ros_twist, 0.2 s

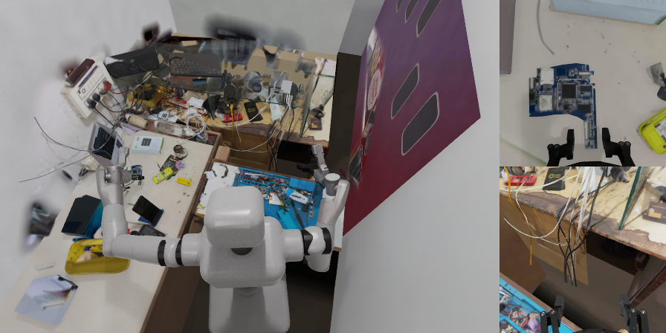R 459 -332 134, 78 23 -59, 25 -97 -4, 70. L 480 559 37, 40 3 -91, 6 -100 0, 37. Camera -193 -19 1330, 48 -2 -88, -6 -100 -1

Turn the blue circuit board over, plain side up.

right_twist: {linear: {x: 0.000, y: 0.000, z: 0.000}, angular: {x: 0.00, y: 0.00, z: 0.00}}
right_gripper: {position: 0.070}
left_twist: {linear: {x: 0.001, y: 0.000, z: -0.010}, angular: {x: 0.00, y: 0.00, z: 0.00}}
left_gripper: {position: 0.036}
